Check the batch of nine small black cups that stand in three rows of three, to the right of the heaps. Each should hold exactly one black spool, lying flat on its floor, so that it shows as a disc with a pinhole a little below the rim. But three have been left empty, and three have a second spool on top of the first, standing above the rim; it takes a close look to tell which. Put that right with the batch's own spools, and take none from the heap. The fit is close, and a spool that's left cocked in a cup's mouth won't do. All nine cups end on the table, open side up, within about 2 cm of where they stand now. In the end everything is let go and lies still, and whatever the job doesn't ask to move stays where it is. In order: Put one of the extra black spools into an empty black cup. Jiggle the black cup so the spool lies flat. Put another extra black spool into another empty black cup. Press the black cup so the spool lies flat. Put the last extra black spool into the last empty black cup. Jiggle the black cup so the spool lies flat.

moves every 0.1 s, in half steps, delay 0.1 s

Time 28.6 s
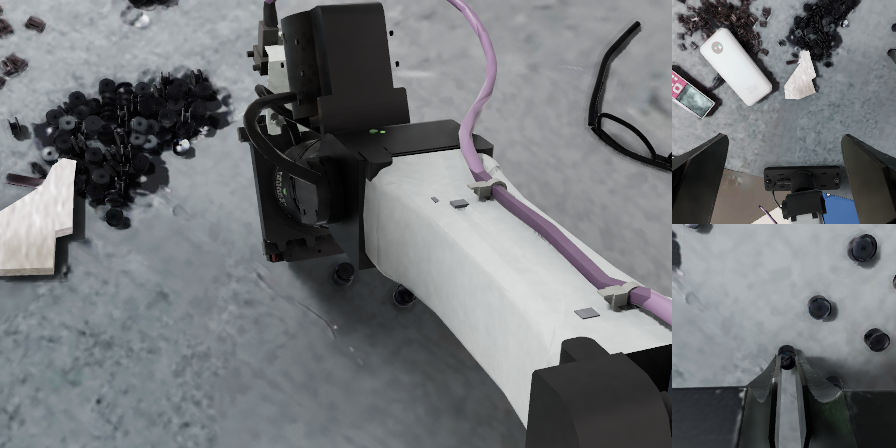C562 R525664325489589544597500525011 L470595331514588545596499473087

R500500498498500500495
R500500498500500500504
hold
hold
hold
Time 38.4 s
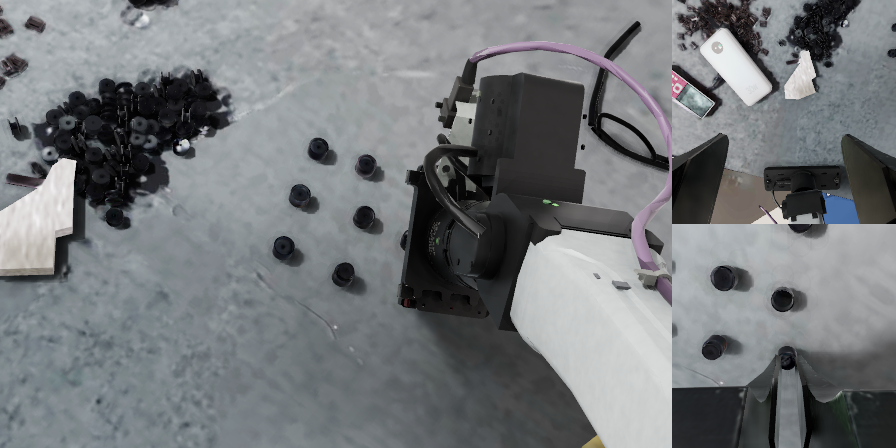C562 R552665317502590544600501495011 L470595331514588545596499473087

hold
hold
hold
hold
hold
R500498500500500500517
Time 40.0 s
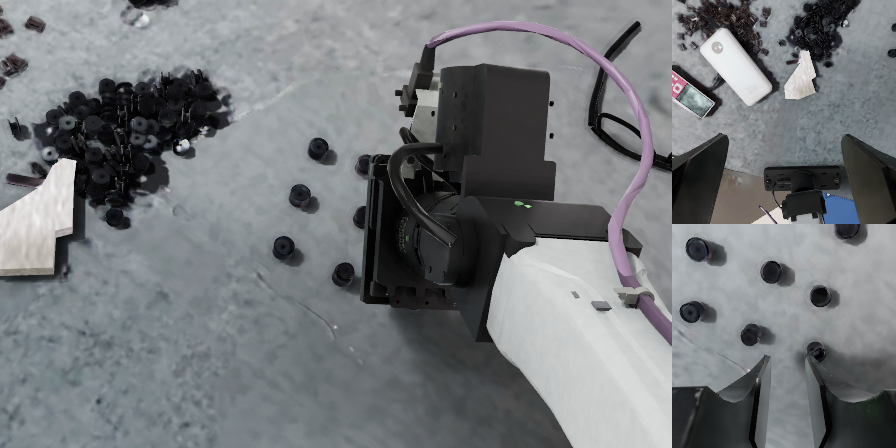C562 R544661317497588547600500505027 L470595331514588545596499473087

R461492520504488500500
R465498523502490500500
R473502517500492500500
R485506513
R496510510498500500500
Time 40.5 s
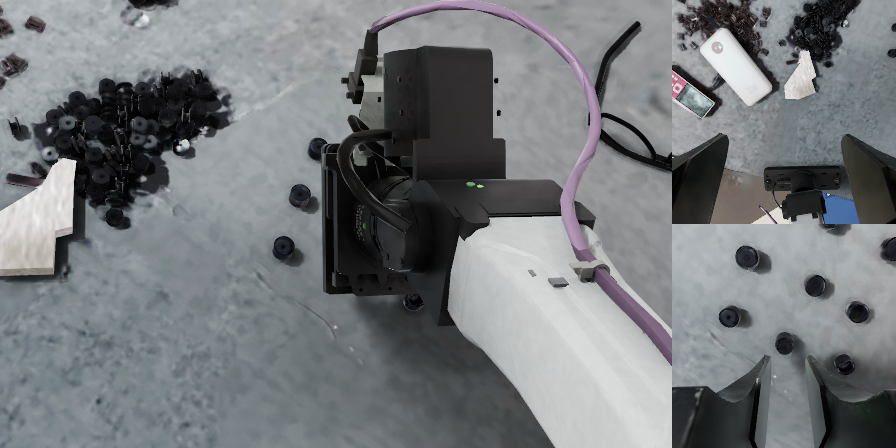C562 R537661319494589546599500513027 L470595331514588545596499473087

R500512510
R500514512498500500500
R500510512498500502500
R497508514
R500502512
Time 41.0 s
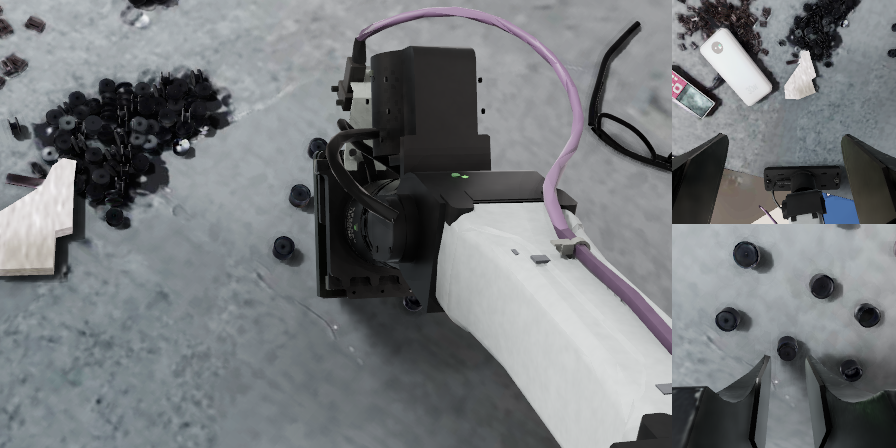C562 R537664319495591542599500513027 L470595331514588545596499473087

R500498512
R498496512
R500496512
R500496512
R498496512
R498498512
R498498510
R498498510
R498496510
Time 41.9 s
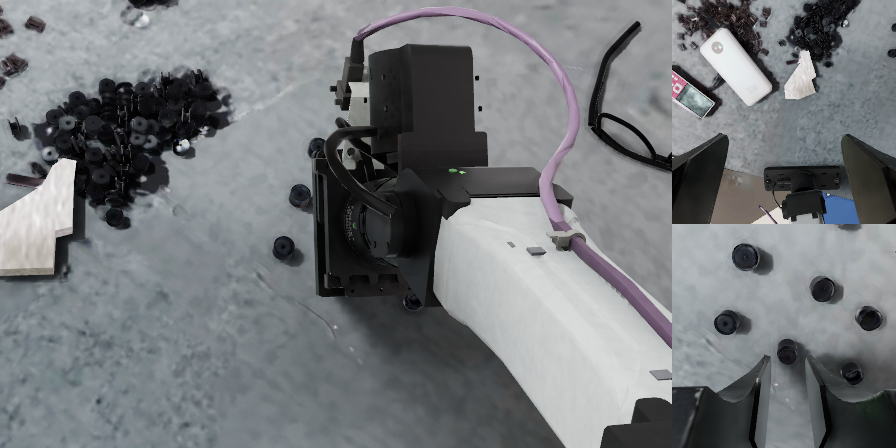C562 R537665319495591542599500513027 L470595331514588545596499473087

R498496508
R498498506
hold
hold
hold
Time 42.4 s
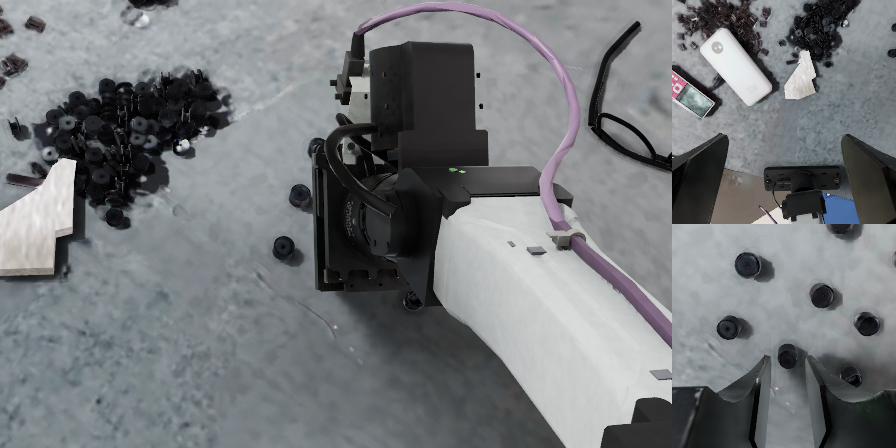C562 R537664320494590544599500513027 L470595331514588545596499473087

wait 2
R500500498498500500494
R500500498498500498494
R500500498498500498488
R502502496498500498488
R504502494498502498489
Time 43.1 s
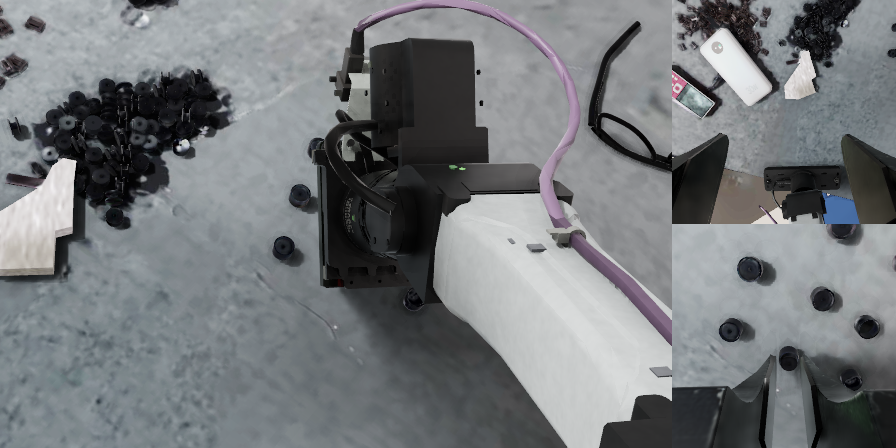C562 R537664321494590544599500513013 L470595331514588545596499473087

R502502494498502498492
R502502494498502498494
R502502496498502500495
R502502496498502500495
R502502496498502500504
R500502496
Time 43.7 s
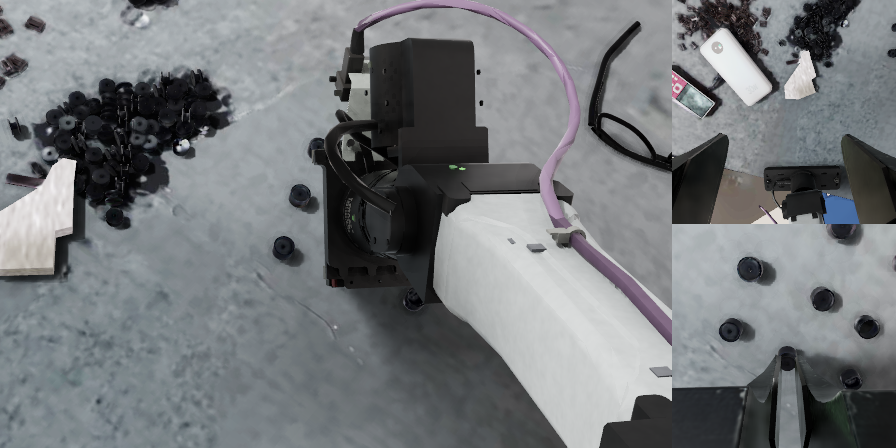C562 R537664321494590544599500513011 L470595331514588545596499473087

R502502496
R502502496
R502502496
R500502496
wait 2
R502478498508500500500
R502454496516500503500
R504450500516514509500
R508454502515526515500
R514472507509538518500
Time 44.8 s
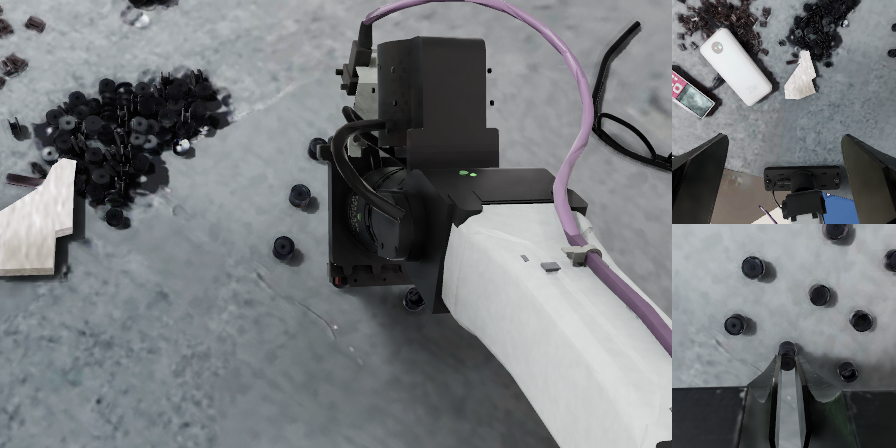C562 R536659321493587549599502510011 L470595331514588545596499473087

R522484509505546520500
R523486515503548522500
R523484519503550524500
R525486525505552524500
R527486531505552524500
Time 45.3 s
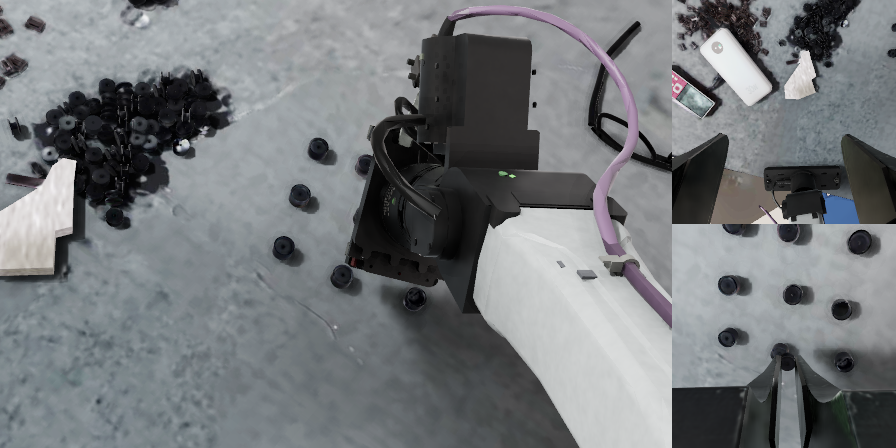C562 R541658322497587549597514481011 L470595331514588545596499473087

R527492533503552524500
R527494535503552524500
R525494533503552524500
R525494531503550524500
R523496529503550522500
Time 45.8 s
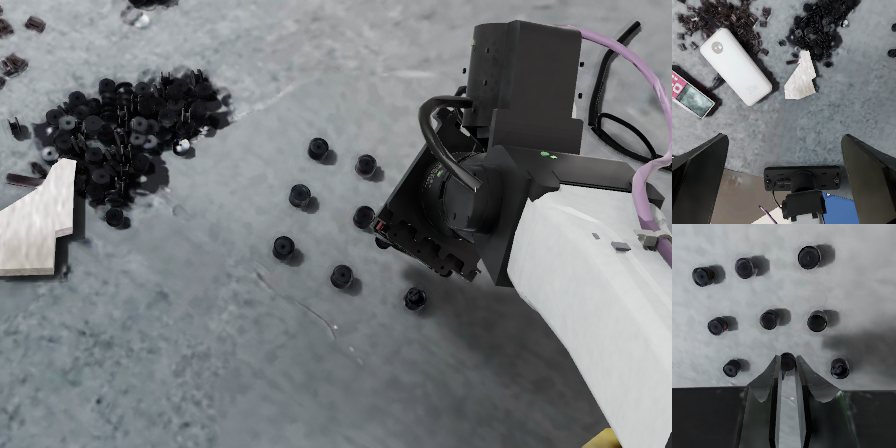C562 R546659327501588548584525452011 L470595331514588545596499473087

R523498527503550522500
R521500521503548522500
R521500519503548522500
R515496517503536516500
R511500512502524510500
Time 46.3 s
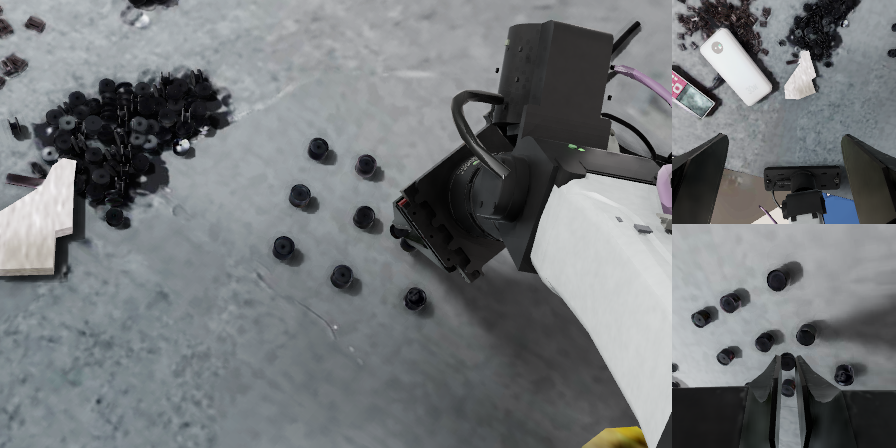C562 R550660328504589546564533431011 L470595331514588545596499473087

R512504510502514506500
R514506509500510504500
R516506509500508502500
R510502508502506502500
R508496510
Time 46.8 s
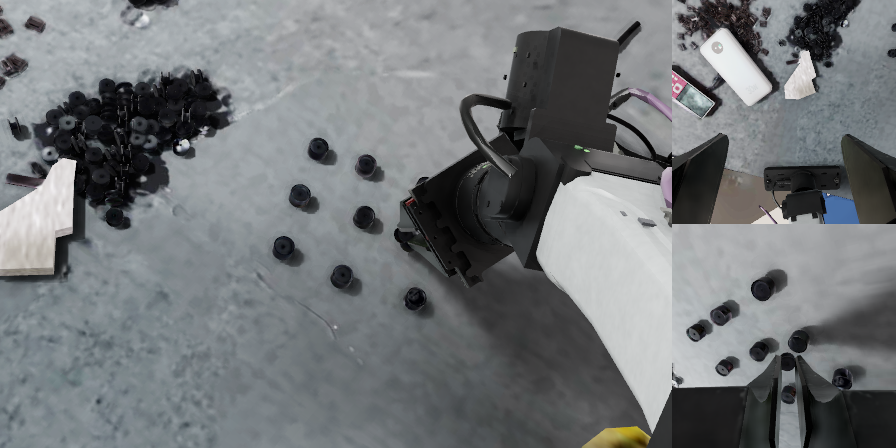C562 R551662328505590544559533427011 L470595331514588545596499473087

R506494510
R506494510
R506494510
R506494510
R506494510
R504494510
R502494510
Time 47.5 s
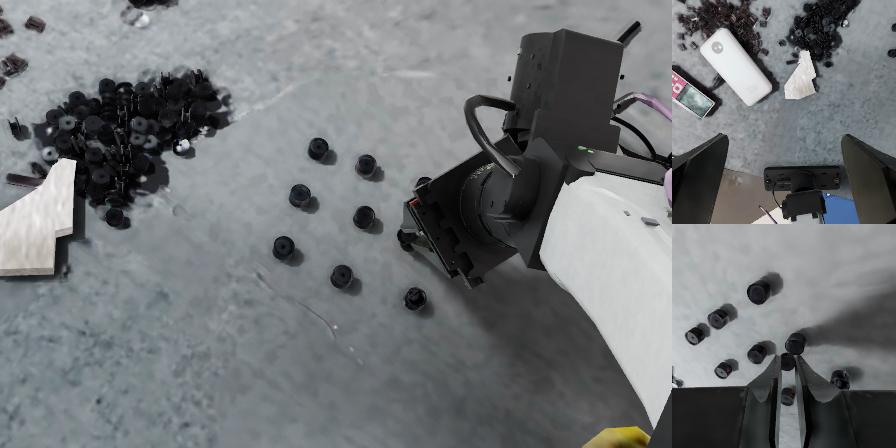C562 R552662328505590544558533426011 L470595331514588545596499473087

R500494510
R498496508
R500498506
hold
hold
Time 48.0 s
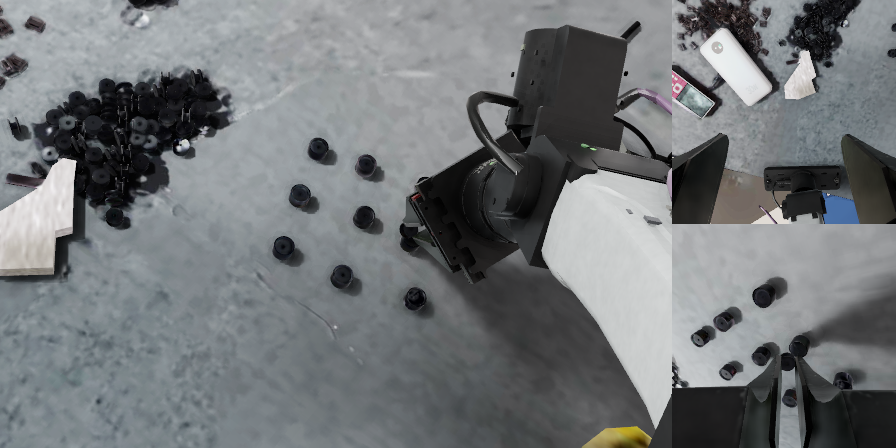C562 R552662329505589545558534426011 L470595331514588545596499473087

hold
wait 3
R502506498
R506510498496502500500
R506514496
R506514496
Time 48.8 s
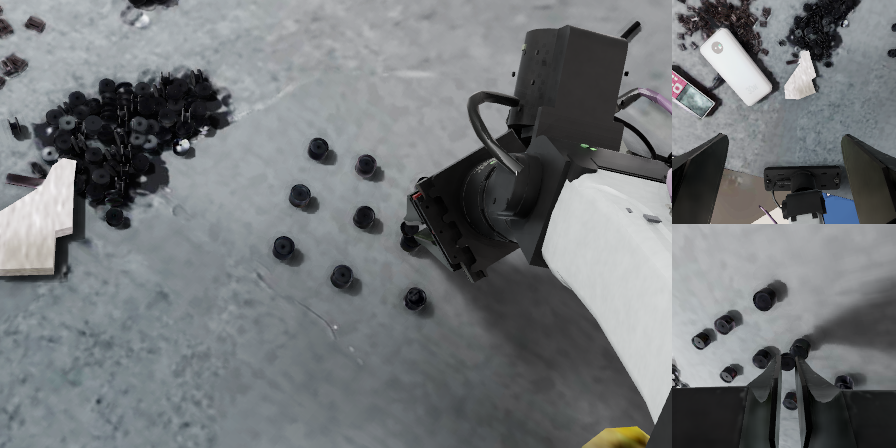C562 R553663329505590544557533425011 L470595331514588545596499473087

R502508498496500500500
R502508498
R500506498
hold
hold
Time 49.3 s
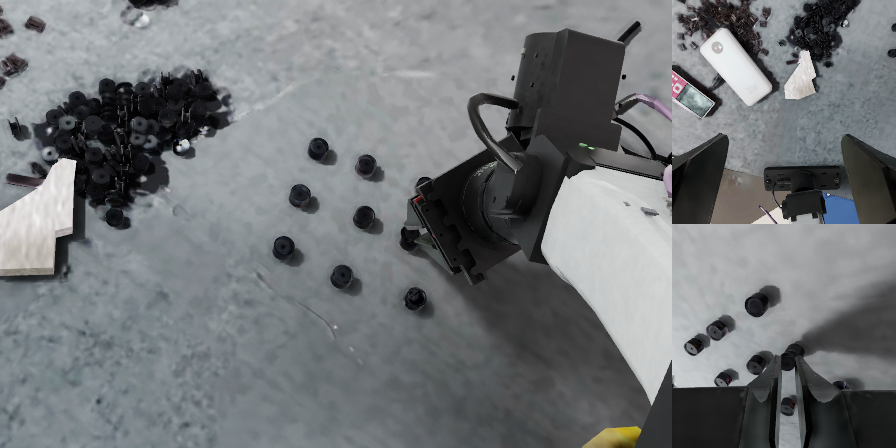C562 R553664329505590543557533425011 L470595331514588545596499473087

hold
R504502496
R508504494496498498500
R508506492496494496500
R508508492496488494500
R504506492497472488500
R502508494495460482500
R500508496495450476500
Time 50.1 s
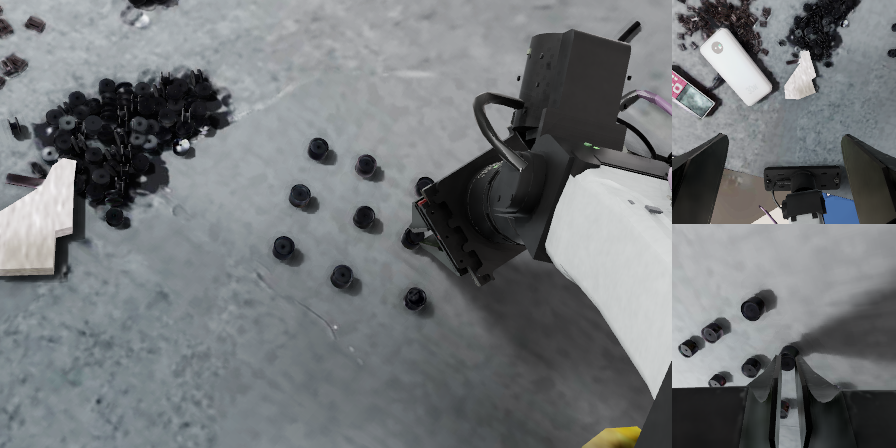C562 R555664329506590543563530429011 L470595331514588545596499473087

R498508494495444474500
R494510492495442474500
R492510490493440472500
R490510490493444476500
R490510490493452478500
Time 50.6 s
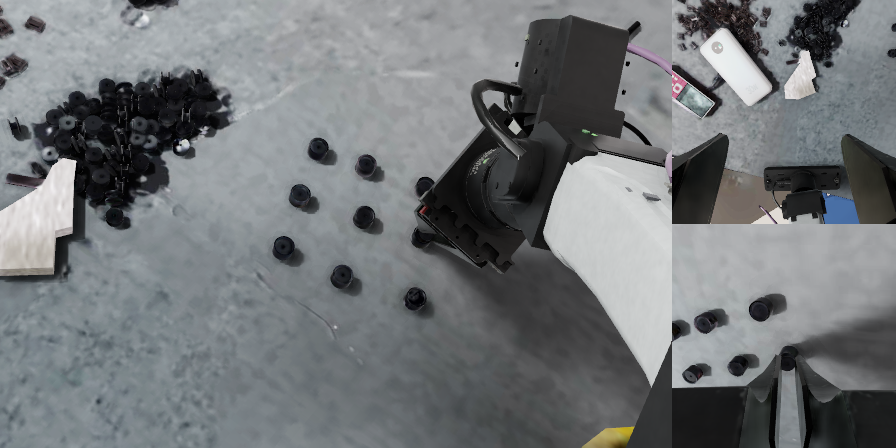C562 R555664331505589545585520451011 L470595331514588545596499473087

R491510488493458482500
R491510488493462482500
R491510488493456480500
R488510490493450478500
R488508490493446476500
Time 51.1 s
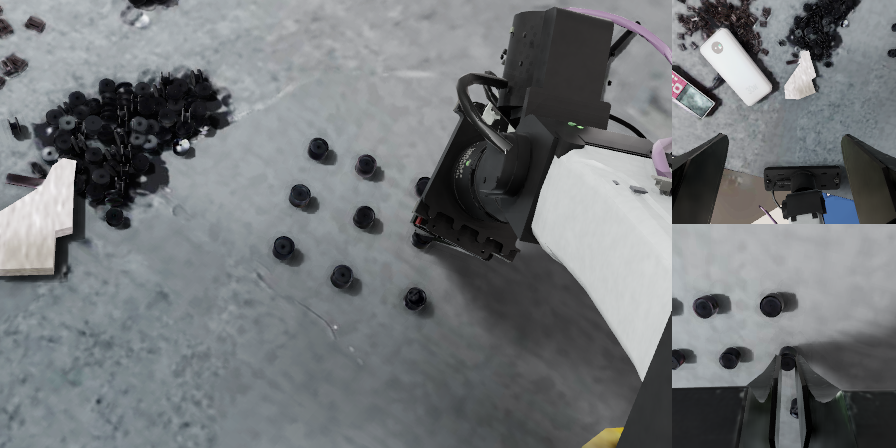C562 R555664331504589545595511471011 L470595331514588545596499473087

R490506490495446476500
R491504488495460482500
R492502490497474488500
R492502490496484492500
R492502490496488494500
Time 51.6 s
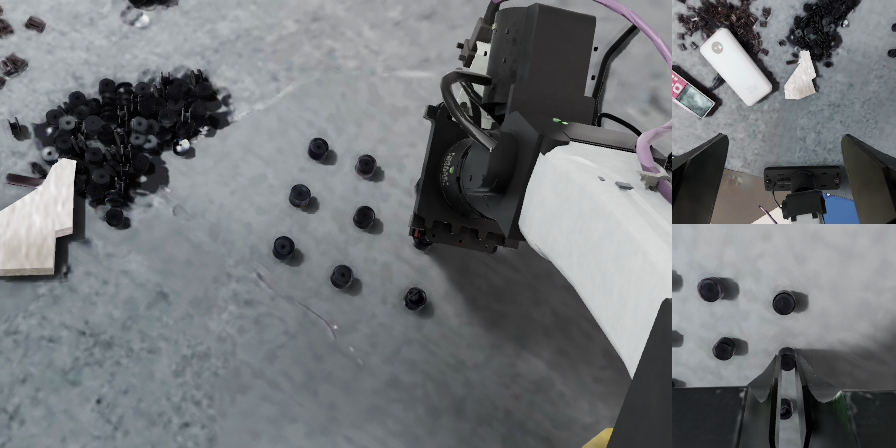C562 R554664330503589545599502489011 L470595331514588545596499473087

R492502490496490496500
R492502490496490496500
R492502490496494496500
R496502490
R500502490
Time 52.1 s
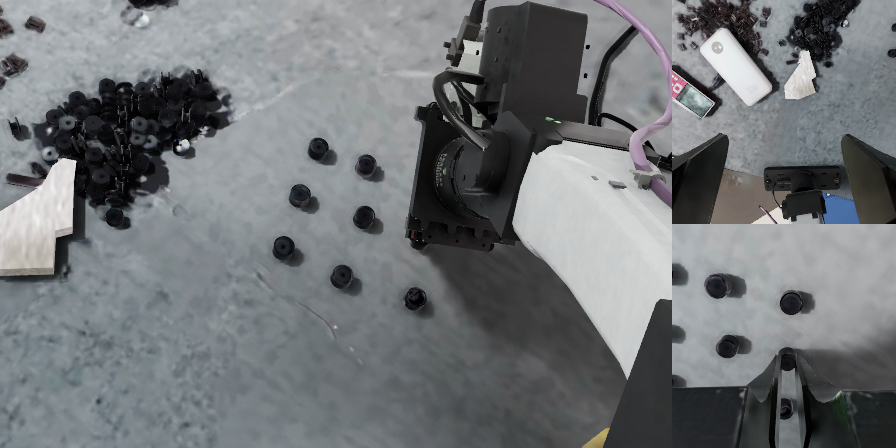C562 R553665330502589545600501494011 L470595331514588545596499473087

R502502490
R502502492
R502500492
R502500494
R500500494
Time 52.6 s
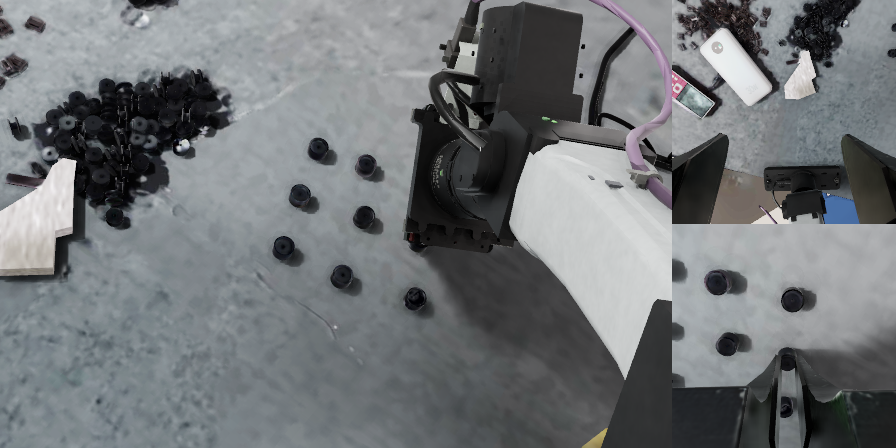C562 R553665330503590544600500494011 L470595331514588545596499473087

R500500494
R500500494
R500500496
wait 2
R500498498500500502517
R500498498502500502517
R500496498502500502513
R500490504
R500470512512500500500
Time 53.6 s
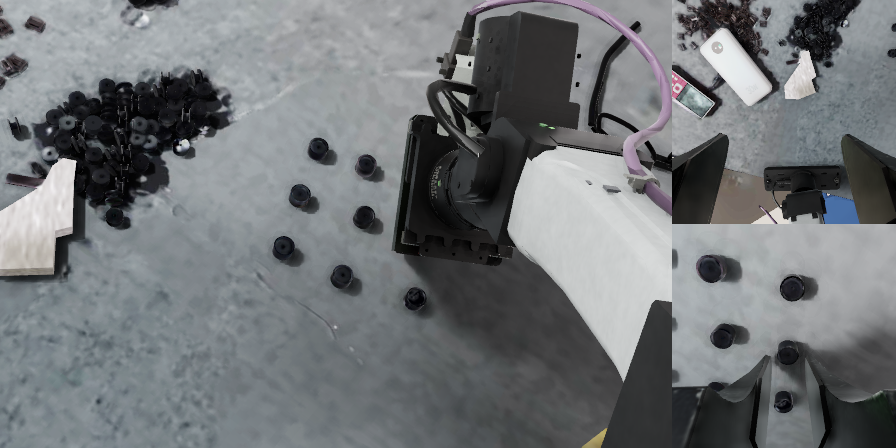C562 R553666327503591542600500494027 L470595331514588545596499473087

R499456514516500501500
R485430517506494500500
R471410521494490500500
R449394528486486501500
R435388527480482501500
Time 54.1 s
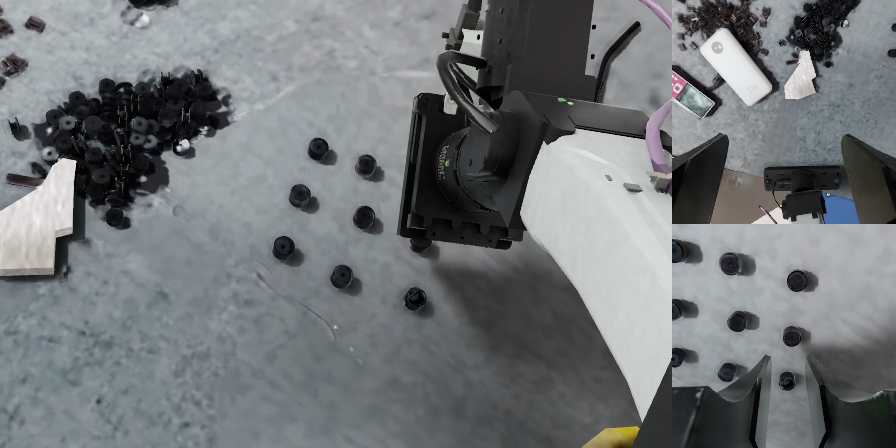C562 R550652331501590544600500498027 L470595331514588545596499473087

R440406510468484501500
R450426492458484500500
R473466479462492498500
R489496474472496499500
R495516474480498499500
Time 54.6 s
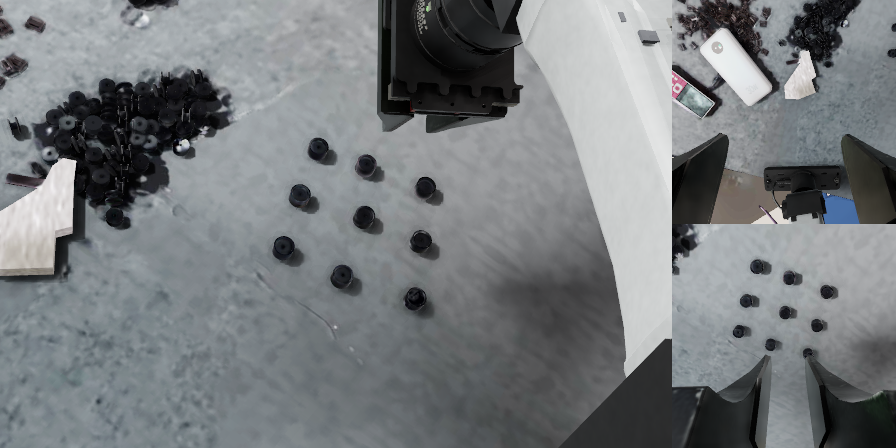C562 R541634334498594534600500507027 L470595331514588545596499473087

R496516490486498501500
R496514502492498502500
R496512510
R496508512
R496500512
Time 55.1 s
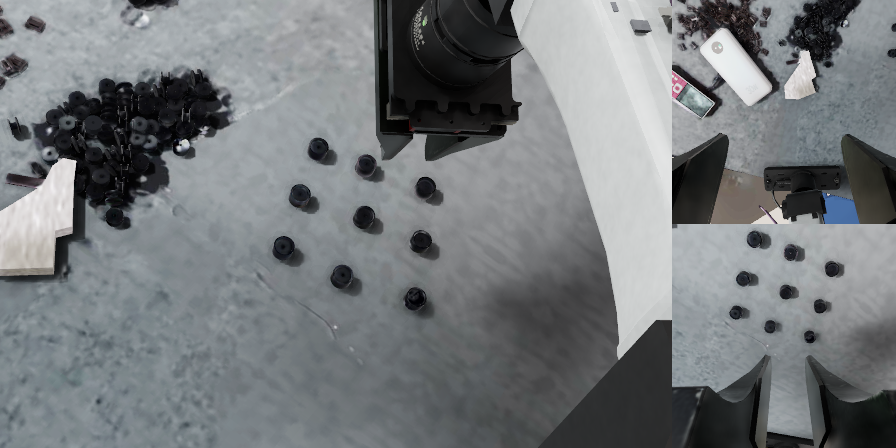C562 R541637332499596527600499507027 L470595331514588545596499473087

R496496508
R498496506
hold
hold
hold
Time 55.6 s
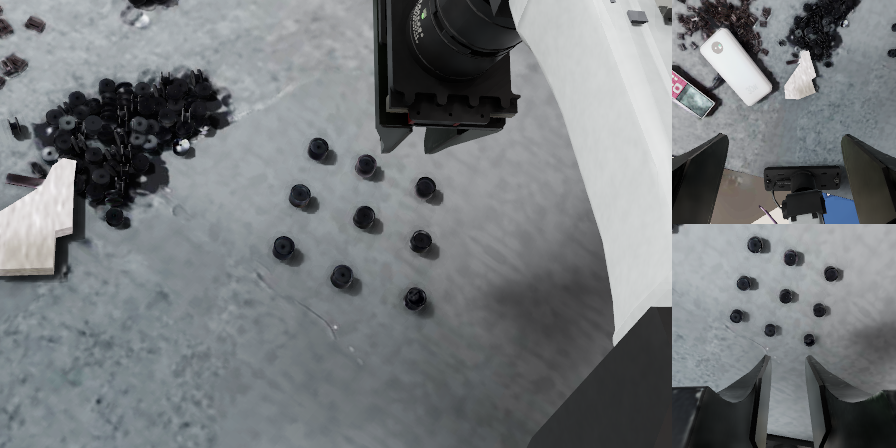C562 R541636333499596528600499507027 L470595331514588545596499473087

hold
hold
hold
hold
hold
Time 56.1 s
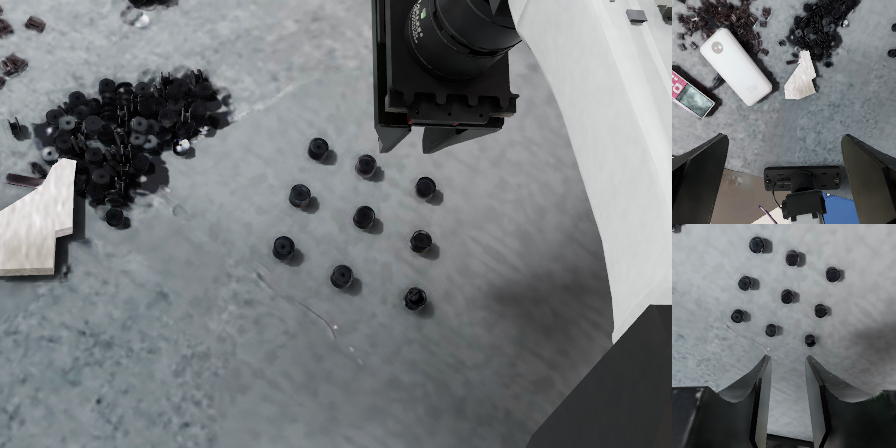C562 R541636333498596528600500507027 L470595331514588545596499473087

hold
hold
hold
hold
hold
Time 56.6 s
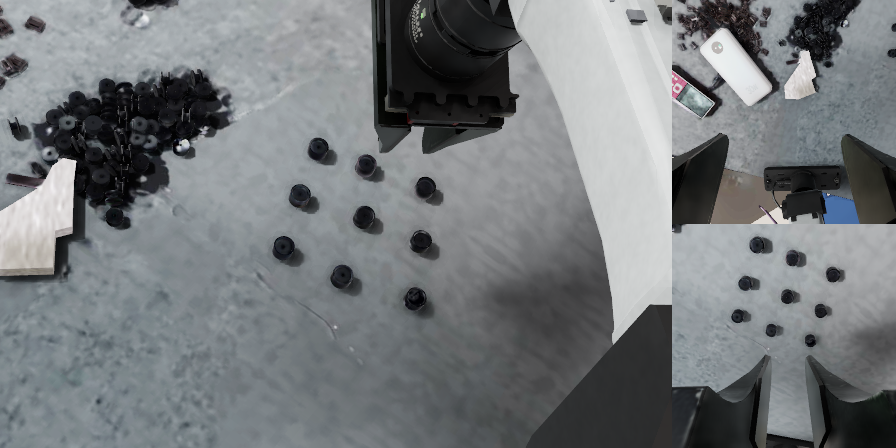C562 R541636333498596528600500507027 L470595331514588545596499473087

hold
hold
hold
hold
hold
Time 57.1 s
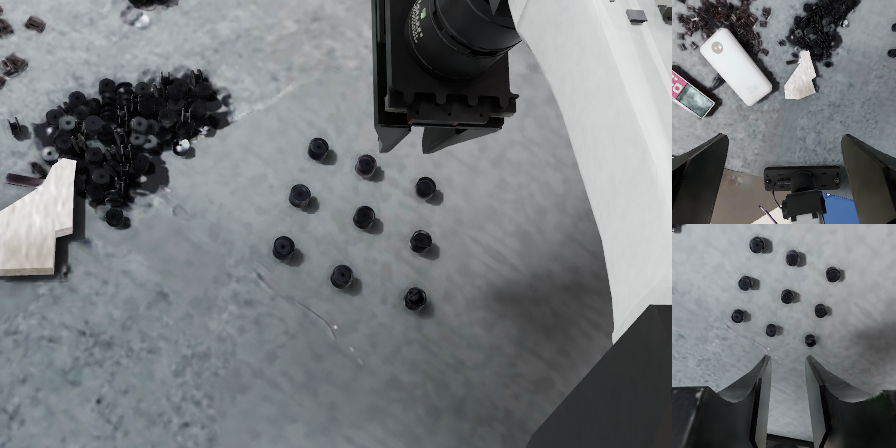C562 R541636333498596528600500507027 L470595331514588545596499473087

done
